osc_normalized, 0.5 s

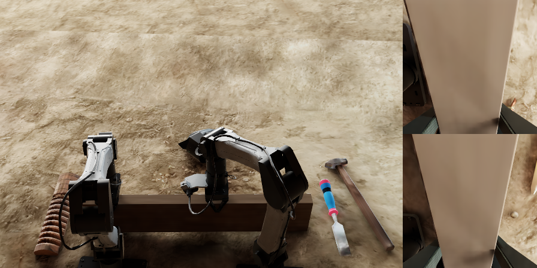R 170 -66 125, -4 -3 -100, 100 7 -4, 41. L 147 253 119, -1 2 -100, 100 7 -1, 40. Camera -841 -82 1266, 76 5 -65, 6 -100 0

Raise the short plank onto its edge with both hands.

[0.000, 0.000, -0.020, -0.004, -0.008, 0.000, 1.00, 0.000, -0.001, -0.016, -0.005, 0.003, 0.008, 1.00]
